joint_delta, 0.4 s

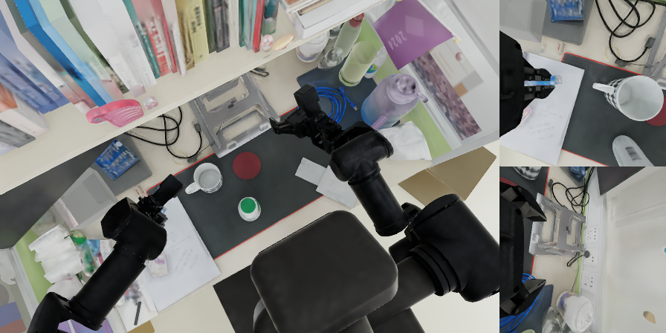R joints 14 -8 1 -123 -6 55 6, 446 -215 145, 78 16 -61, 16 -99 -5, 107. L joints -36 53 -69 -115 8 73 -40, 350 249 76, 5 -5 -100, -95 -32 -3, 9. Camera 168 48 1154, 17 -9 -98, -48 -88 0

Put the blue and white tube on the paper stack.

L609473582410537614587493
